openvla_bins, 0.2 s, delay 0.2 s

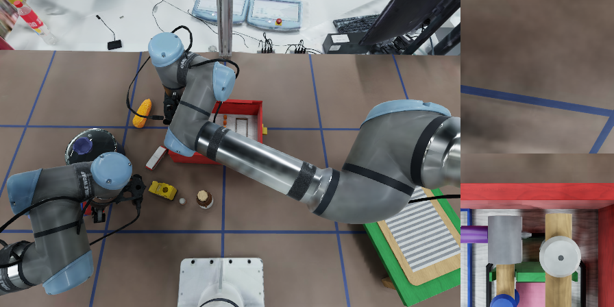R -142 -117 757, -1 36 93, -100 -5 1, 23. L -417 158 670, -57 40 72, 21 91 -35, 50. Camera 788, 1 -36 -93

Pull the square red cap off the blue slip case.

128 128 128 128 128 128 0 128 128 128 128 128 128 28
